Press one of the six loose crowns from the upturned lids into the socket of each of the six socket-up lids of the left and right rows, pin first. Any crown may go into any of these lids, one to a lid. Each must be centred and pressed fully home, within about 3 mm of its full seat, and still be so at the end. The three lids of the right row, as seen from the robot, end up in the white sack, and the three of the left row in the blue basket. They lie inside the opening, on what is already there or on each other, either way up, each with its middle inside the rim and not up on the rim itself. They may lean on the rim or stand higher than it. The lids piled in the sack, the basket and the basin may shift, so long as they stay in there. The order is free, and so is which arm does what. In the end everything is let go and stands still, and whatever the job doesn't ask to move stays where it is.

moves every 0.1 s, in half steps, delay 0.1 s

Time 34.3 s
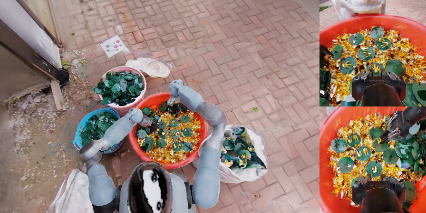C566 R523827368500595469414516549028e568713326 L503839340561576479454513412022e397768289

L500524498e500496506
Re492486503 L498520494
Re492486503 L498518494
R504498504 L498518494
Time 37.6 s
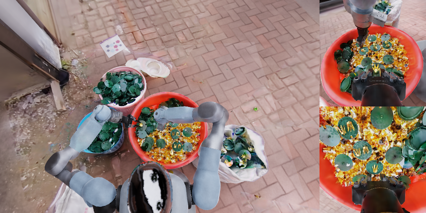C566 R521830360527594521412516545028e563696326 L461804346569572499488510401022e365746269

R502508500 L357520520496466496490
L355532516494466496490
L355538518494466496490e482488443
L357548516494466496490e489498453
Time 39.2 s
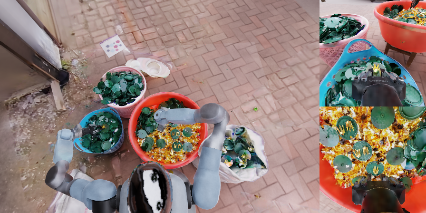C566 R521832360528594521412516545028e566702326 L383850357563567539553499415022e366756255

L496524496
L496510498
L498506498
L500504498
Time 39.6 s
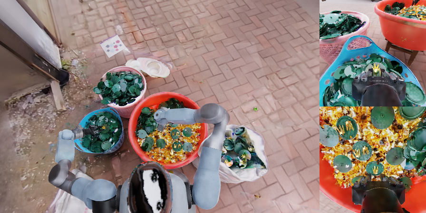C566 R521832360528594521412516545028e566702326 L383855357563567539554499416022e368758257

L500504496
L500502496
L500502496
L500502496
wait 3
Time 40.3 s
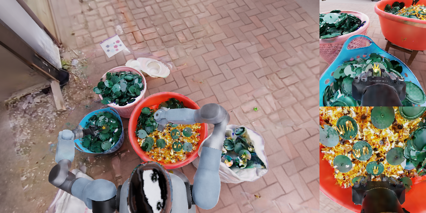C566 R521832360528594521412516545028e566703326 L383855356563567539554499416022e368759257

hold
R500506502500508500500 L500500500500500500520
R502512504500514498500 L500500500500500500520
R507532510502516498500 L500500500500500500517
R509548515502514500500 L500500500500500500505
R511548511500508500500 L498484500
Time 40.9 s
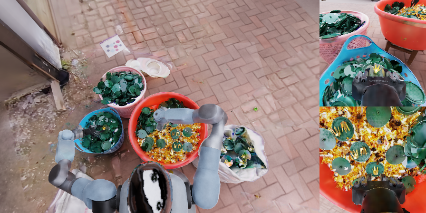C566 R522836361530594519416516552028e565706327 L383855356563567539553499415040e367758257

R513538509e504540500 L496466498
R507522508e508530497 L490424497
R504512502 L487394493
R500502504500500500472 L488388495
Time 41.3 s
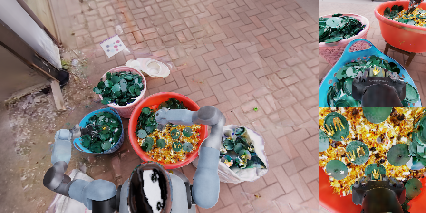C566 R524843363531593518418517554028e565713327 L381845355563568539554499416040e363753252

R500500502500500500472 L496398494
R500500502500500500480 L502430494
R500500502500500500479 L500456498
R500500502502500500479 L504482498
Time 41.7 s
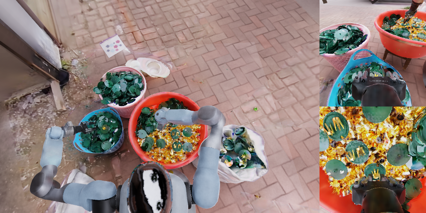C566 R524843363531594518417517554021e565713327 L378828354562567539554500416040e357743246

L500492502
Le504508496
hold
hold
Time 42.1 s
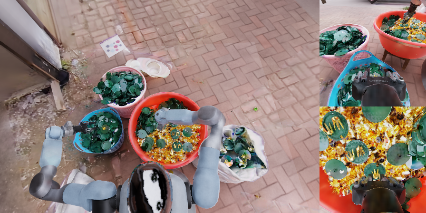C566 R524843363531593518418516554021e565713327 L379826354563567539553499415040e357742245

hold
hold
hold
hold
hold
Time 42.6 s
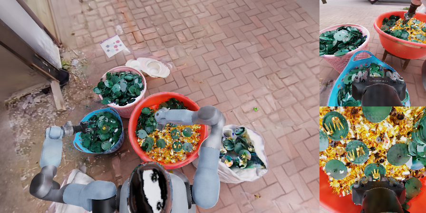C566 R524843363531593519418516554021e565713327 L379826354563567539553499415040e357742245

hold
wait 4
R500480502 L512490497
R502462504500502502490 L524478494500502502500
R504446506502520522490 L571462487499522516500
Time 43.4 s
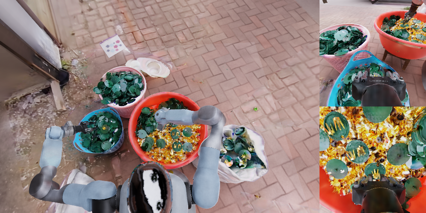C566 R524841363531593519418516554021e568712326 L380825354562568539554499416040e357741245

R508444503501536540490 L611454478498538528500
R514448505501544546490 L643448480502548528500
R510456501501546548490 L647454476502552526500
R512464499499546548490e617528422 L651460474504552524500
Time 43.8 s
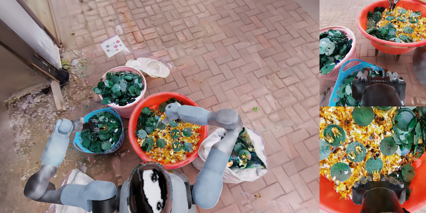C566 R525832364512598515429498571021e584708319 L395819350557578525535505406040e355736244

R514472497495546548490e605538417 L651462478506552522500
R514476497493548549490 L651466476509554521495e524540558
R516476499491550547490 L651468478511554519495e531540568
R518478499491552543490 L651472476515554517494
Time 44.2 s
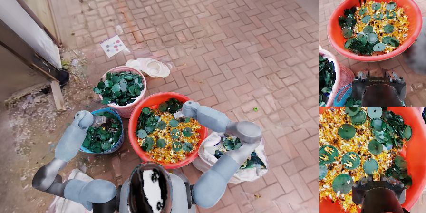C566 R528825364479597514467480592021e608714301 L427813344546589507493511401038e359743256

R518480501489552541490 L647476476519554517500
R520482499487554539490 L646480472523556518500
R526484500486556535490 L646482472527556518500
R528486496486558529490 L646488472531556518500e550500591
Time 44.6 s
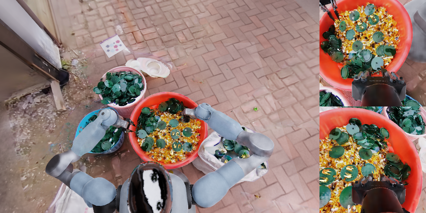C566 R531820365457588519512485598021e618719287 L455810340534594505455521413034e368749272

R526488494486558527490 L644492472535556518500e557490596
R522490494488560523490 L636498473538556521500
R526494494489562519490 L634502473540554521500
R521496489491560513490 L628508471542550521500
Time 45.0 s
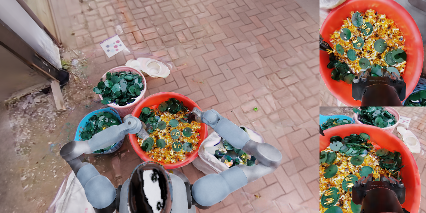C566 R536818366452583530550498586021e624720276 L479809337526595517426530439034e379750288

R523500486493560509490 L622514472542548523500e601472595
R517500487496556506490 L616524474542546525500e613460596
R517504487498554504490 L607530485546546529500
R513510485502548502490 L597548483546542531500
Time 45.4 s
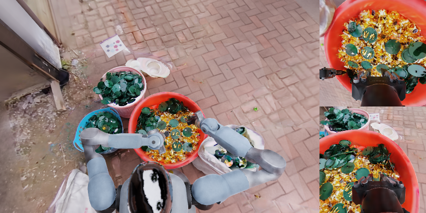C566 R542817365464581546583506555021e626721268 L505811335520590539407530478034e400747307

R511514483504544500490 L591560488546540531500
R503520482502528500490 L568578493536530528500e620502524
R497522482502514502490 L548588501528522522500e594520504
R501514492500506502490e500514494 L521570509515512513500
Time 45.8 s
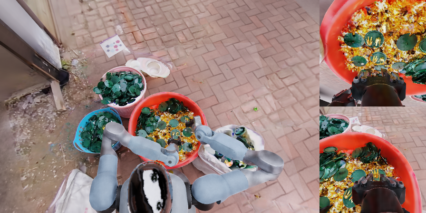C566 R545820363480580557596505527020e626724268 L524822332517577561402513512034e428747316

R500506494e500510494 L502554502502502506500
L496524506
L500510500e497514492
Le496510494
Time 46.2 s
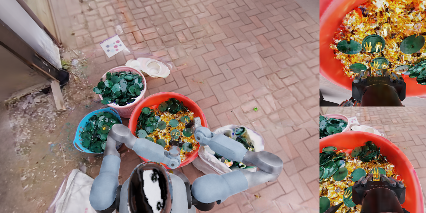C566 R545822362481580557597505525020e626725267 L527832334516574566402506517034e434751315

hold
L496500500
L496500500
hold
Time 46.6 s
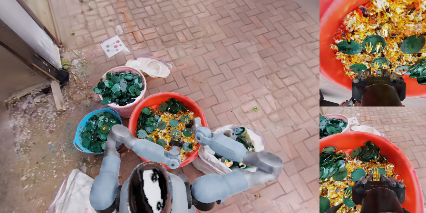C566 R545821362481580557597505525020e626725267 L528832334516574566402506517034e434753314

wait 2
R499504510 L500504504500502498494
R497508518 L503510510502504496494
R493518541 L504524522504504496491
R492526561 L504538532502502498494e485530481
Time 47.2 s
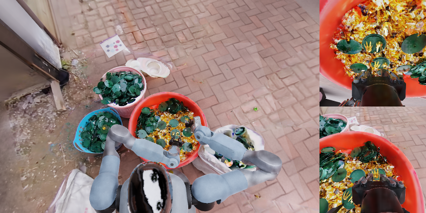C566 R545823365481580557597506525020e625727269 L528833335519573566402508519028e432753313

R495532567 L500538532e487536479
R498536564 L502530526
R500536536 L503516516
R505534510 L503508510
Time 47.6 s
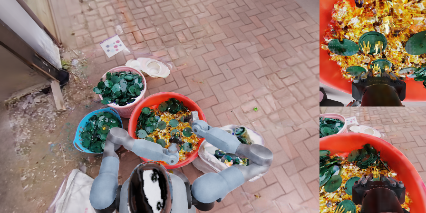C566 R543829376480580557597506525020e621732277 L529839341519572566402509519023e431758311

R505536490 L504504502500500500477e495520486
R503536484 L502502500500500500477e491524485
R501530486e497518492 L498504498498500500479
R499526488e498518494 L498502500500500500479
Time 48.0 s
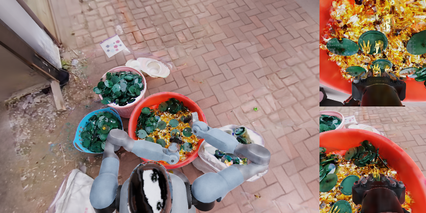C566 R545836376481580558597505525020e620734278 L529840341520572566402508520022e430760309

R499522490 L500502500500500500479
R501522490 Le493518486
R501522488 Le491522485
R501520486
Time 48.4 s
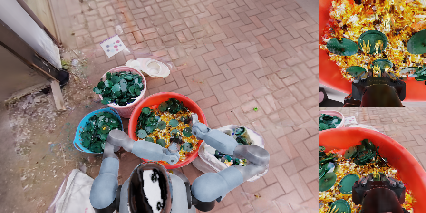C566 R545838375481579558597505525020e620736277 L529840342520572566402508520022e429761308

R501514488
R499514488
R499514488
R501514488
R498486496
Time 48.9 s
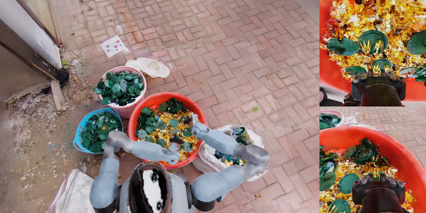C566 R545839375481579559597505525020e620736277 L529840342520572566402509520022e429763307

R496458504
R493440511
R491434517 Le493518486
R493462509 Le493516486
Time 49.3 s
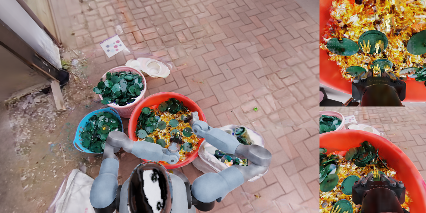C566 R545833376481580557597505525020e620734277 L529840342520572566402509520022e429763307

R494484504
R496498498
R496498498
hold
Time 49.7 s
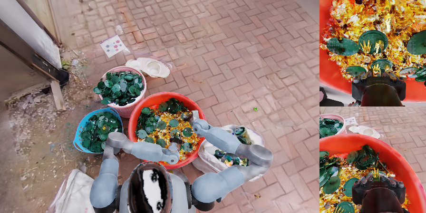C566 R544828377481580557597505525020e621733276 L529840342520572566402509520022e428765306

hold
hold
hold
hold
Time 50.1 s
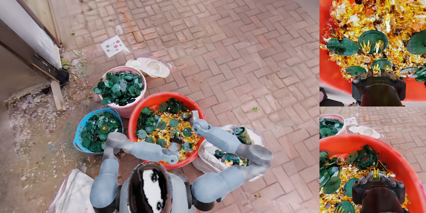C566 R544828377481580557597505525020e621732276 L529840342520572566402508520022e428765306

R500482498 L496482498
R502462496 L492464497
R517420483 L481436493480498499490
R528390468504500500490 L471416488462498499490
R545382449508498499490 L464414498456496497490e445452520
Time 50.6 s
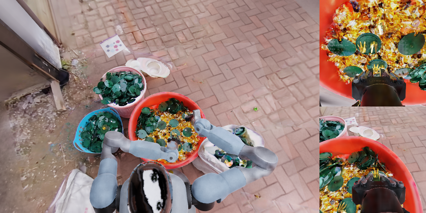C566 R547818373481580557597505524020e624727270 L523835338516581556402507517022e424762307

R553392428506496502490 L461434493452496497490
R566412413506498500490 L456452495450496497490
R570420409508498499490 L452464497450496499490e459438521
R573436401506498502490 L444478500446494502490e468434524
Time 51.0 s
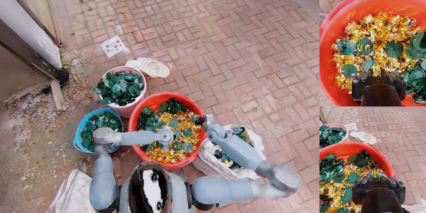C566 R558799361481578560597504525020e631713251 L515827333515596525402512512022e415755309

R579444400506498502490 L440484504446494504490
R583460394506498500490e448376355 L438500504442492504490
R587468394506498500490e429370371 L442510500440492504490e509470515
R591478390504498498490 L452522507448492506490e525472520
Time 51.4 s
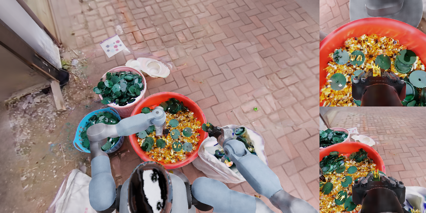C566 R576786338478574564596504528020e623689216 L501825327513596476401514503021e410746312

R595482389504500498490 L459532513456494507490
R595492389504500500490 L479534511474496504490
R601498389506502500490 L487532517490496505490e525478516
R603512389506502500490e444452470 L502512506e515468517
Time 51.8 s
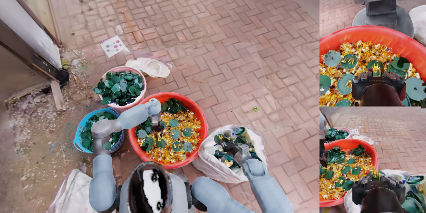C566 R591782319477571567595502531020e608672197 L494831328511587452401511497021e415743315

R603522389504502500490e465468484 L499502508
R595542397502502498490 L501494508
R584554412504502498490 L504494504e507464514
R550564446 L506494504e509456515
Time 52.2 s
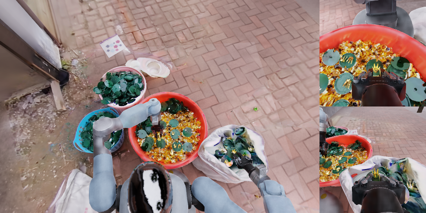C566 R611787296477567570595501531020e601667192 L494833328511586449401510495021e417739317

R530568472 L498496506
R509554491 L504498500
R508546495e530522524 L504498498e507468510
R504530498e521514519 Le509462511
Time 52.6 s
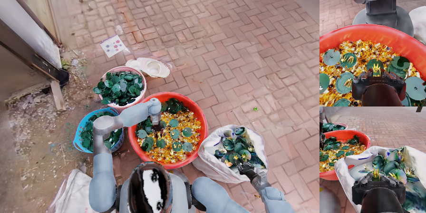C566 R616799291477567571595501530020e607673194 L495832328511586450401510496021e418734319

R502520496 L496498502
R504510498
hold
hold
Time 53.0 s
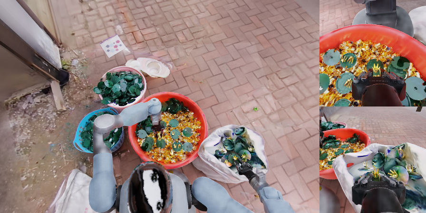C566 R616802290477567571595501530020e609675196 L494832328511586450401510496021e419731320

hold
hold
hold
hold
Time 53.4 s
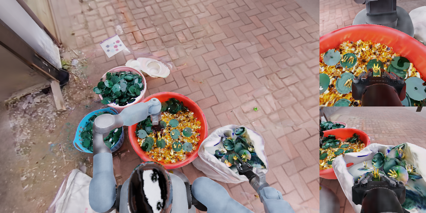C566 R616803290477567571595501530020e609675196 L494832328511586450401510496021e419730320

hold
R500500500500500500520 L501502492
R500500500500500500520 L503502486
R500500500500500500517 L502510468
R500500500500500500505 L501518452
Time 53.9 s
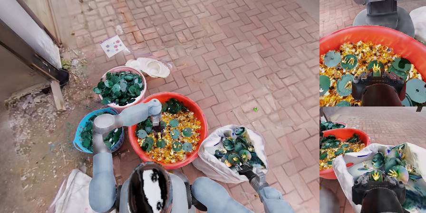C566 R616803290477567571595501530036e609675196 L495832326511586450401510496021e419731320

R498482498 L501528462
R494464498 L501532484
R467444512500478498500 L500534500e512512501
R440434528500458494500 L500536504
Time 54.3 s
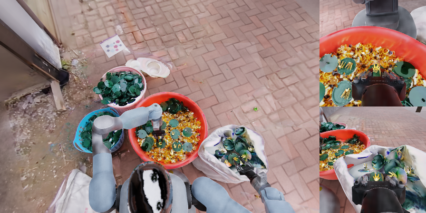C566 R615798290475567570594500533038e607673195 L496837320511586450401511496021e418733319

R427444545499444490500 L498532506
R417460550497438490500 L498530506
R412474556497436490500 L498526506
R412482556497436490500 L498526504
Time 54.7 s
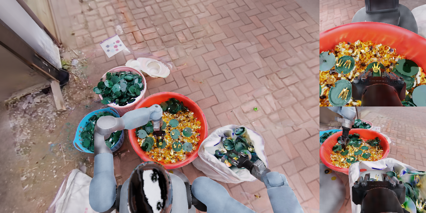C566 R602789297457570557577496563038e608670199 L497841321511586450401511497021e420735319

R408490556497434492500e555530576 L496520502
R412496558499436492500e558542586 L494520498
R412504558499436490494 L494518498
R412506560499436490494 L494516496
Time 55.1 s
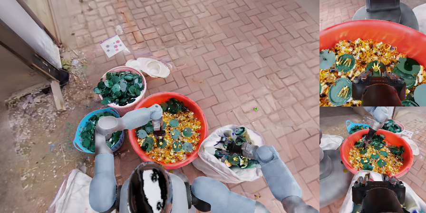C566 R581787309439575527534494594038e620680216 L497843322512586450401511496020e421736319

R410508562499436490494 L494516496
R412512562499436490500 L494516496
R410516564499436492500 L494488494
R410518566500438494500 L491460493
